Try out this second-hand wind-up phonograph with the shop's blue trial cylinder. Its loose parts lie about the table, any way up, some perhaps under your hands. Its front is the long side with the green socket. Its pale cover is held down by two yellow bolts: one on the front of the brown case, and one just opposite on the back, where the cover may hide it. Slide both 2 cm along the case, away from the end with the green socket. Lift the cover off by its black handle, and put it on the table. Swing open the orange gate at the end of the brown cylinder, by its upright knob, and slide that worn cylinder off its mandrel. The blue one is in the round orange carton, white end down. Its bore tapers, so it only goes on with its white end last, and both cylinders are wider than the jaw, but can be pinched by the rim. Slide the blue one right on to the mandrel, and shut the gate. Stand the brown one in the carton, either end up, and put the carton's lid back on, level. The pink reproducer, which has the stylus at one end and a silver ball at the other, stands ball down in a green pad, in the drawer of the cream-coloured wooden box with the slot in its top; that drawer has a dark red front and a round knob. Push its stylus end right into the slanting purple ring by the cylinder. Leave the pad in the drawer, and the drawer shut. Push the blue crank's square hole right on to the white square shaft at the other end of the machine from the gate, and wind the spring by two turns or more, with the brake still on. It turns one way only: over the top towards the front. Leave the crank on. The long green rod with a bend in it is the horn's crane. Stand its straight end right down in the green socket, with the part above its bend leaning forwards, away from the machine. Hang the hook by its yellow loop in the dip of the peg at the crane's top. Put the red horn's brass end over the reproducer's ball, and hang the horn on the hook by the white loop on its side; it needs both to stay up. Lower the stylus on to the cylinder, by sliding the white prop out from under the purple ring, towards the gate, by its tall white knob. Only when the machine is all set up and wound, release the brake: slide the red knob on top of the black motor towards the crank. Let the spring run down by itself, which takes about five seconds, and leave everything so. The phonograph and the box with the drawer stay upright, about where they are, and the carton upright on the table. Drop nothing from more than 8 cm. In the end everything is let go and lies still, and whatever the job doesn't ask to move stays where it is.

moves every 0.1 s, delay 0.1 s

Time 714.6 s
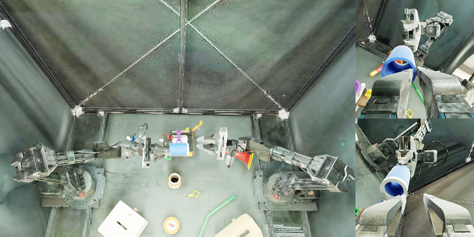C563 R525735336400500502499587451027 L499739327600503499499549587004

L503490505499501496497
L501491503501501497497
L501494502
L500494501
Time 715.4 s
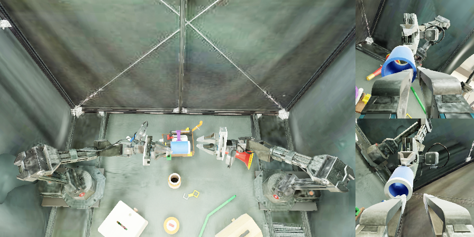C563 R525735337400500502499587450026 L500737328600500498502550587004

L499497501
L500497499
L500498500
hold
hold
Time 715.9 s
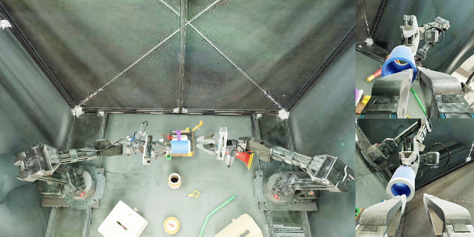C563 R525735337400500502499587450026 L501737329600499498502550587004

hold
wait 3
R496501502499498501500
R493504504498497503500
R491504504497496504500
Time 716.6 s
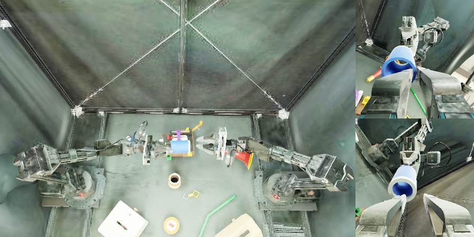C563 R524736337400500501499586449026 L501736329600499498502550587004

R490503505497495504500
R493500503499497503500
R497498502
R498497499
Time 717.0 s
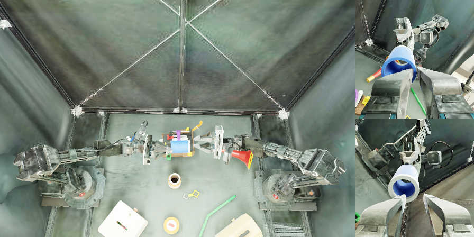C563 R522738338400497497499584445026 L501736329600499498502550587004

R499496500
R499496500
R499496500
R499497499
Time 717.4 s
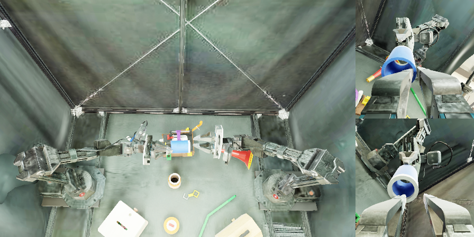C563 R522737339400496497498584445026 L501736329600499498502550587004

hold
R495499498
R492499497500499500500
R490500496
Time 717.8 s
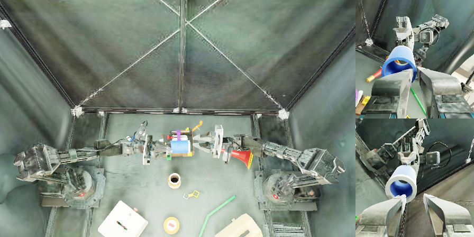C563 R521737339400496497498584446026 L501736329600499498502550587004

R491500496
R492501498
R491501500
R491501500
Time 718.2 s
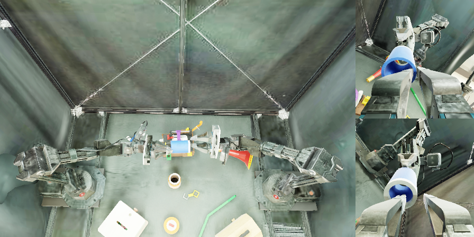C563 R518736338400496496498584446026 L501736329600499498502550587004

R491501499
R495500499
R497501499
R499501499
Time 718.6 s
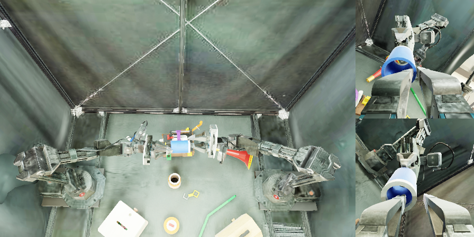C563 R516736339400496496498584446026 L501736329600499498502550587004

R499501498
R499501498
R499500498
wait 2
R500500500500500500474
R500500499500500500474
R500500499500500500488
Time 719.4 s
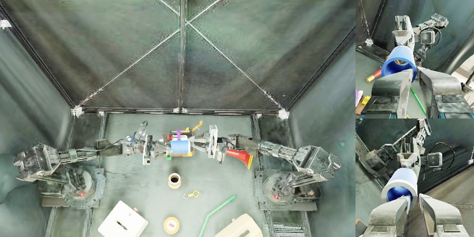C563 R516737338400496496499584446011 L501736329600499498502550587004

R500500500500500500492
R500500500500500500492
R500500500500500500492
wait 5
L500501499499500500522
L500500500499500500522
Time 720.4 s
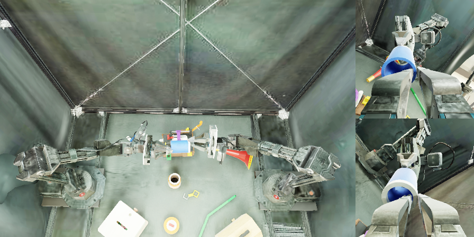C563 R516737338400496496499584446009 L500736329600499498502550587007

L500500499500500500515
hold
hold
hold
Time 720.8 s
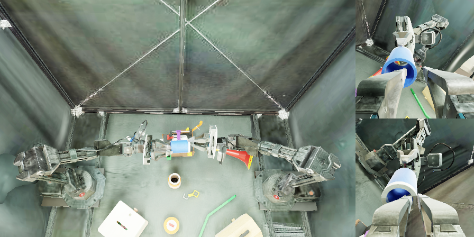C563 R516737338400496496499584446008 L501736329600499498502550587025

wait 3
L487501500
L474501501
L466501502500499501500
L464503504501498501500
R510508507 L475508498504496505500
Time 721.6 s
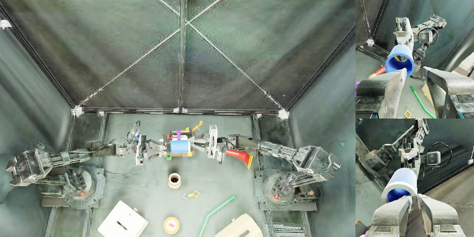C563 R516737338400496496499584446008 L492735328600499498502549587025

R521517513 L486512494506494509500
R530524520501501499493 L493515490508493511500
R532527522 L493517487508495512500
R531528520 L490520486506496513500
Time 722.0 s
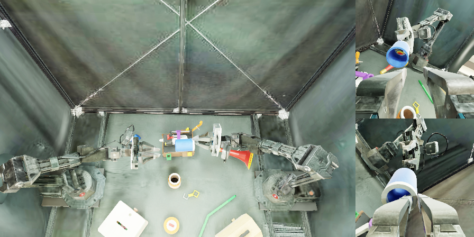C563 R523742343400496496499585447008 L487738325599509506491539592025

R531528519 L489521486506496514500
R530528519 L488521486506497515500
R529529519 L487521484506499515500
R528530518 L486521486506499515500
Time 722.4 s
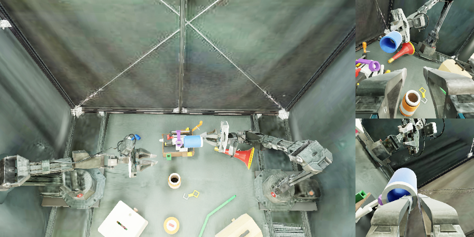C563 R532750350400496496499585448008 L483743321597522510483530594025

R525533518499500498493 L486518487506500516500
R523534518 L485518486506501516500
R521533518500500497493 L485515487505502516500
R518533518 L484511488503502517500
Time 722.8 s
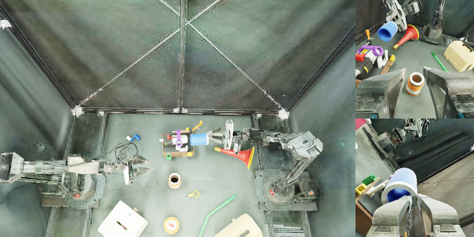C563 R540762357400498496501585447008 L477749315591538512480518596025

R515533517502500498493 L484508488501502517500
R511527513 L487506489501502515500
R505522509501499499493 L486505490502503515500
R501517507501499500493 L485503491502503515500
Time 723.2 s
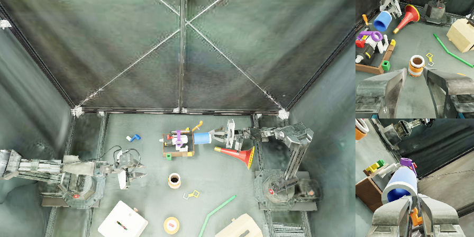C563 R544772362400500496503586449008 L471752311583555511480510598025

R499513505 L486502493502503514500
R496507502 L489502494501502512500
R493502500 L491500496501502510500
R491500499 L494499497501502508500
